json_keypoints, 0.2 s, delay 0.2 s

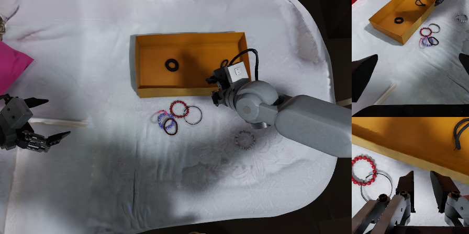R 565 -91 94, 47 17 -86, 34 -94 0, 23. L 422 313 317, 45 -65 -61, -82 -57 -1, 98. Camera 125 54 1104, 34 -2 -94, -5 -100 0
{"right": {"points": [508.2, -111.6, 198.2, 557.6, -70.9, 94.5, 572.0, -111.1, 94.3]}, "left": {"points": [367.5, 390.9, 391.2, 373.5, 279.7, 317.1, 470.5, 347.3, 317.8]}}

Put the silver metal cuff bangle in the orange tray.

{"right": {"points": [474.3, -91.6, 186.1, 521.6, -51.6, 81.2, 536.5, -91.0, 81.3]}, "left": {"points": [367.5, 390.8, 391.2, 373.3, 279.5, 317.1, 470.5, 347.2, 317.8]}}
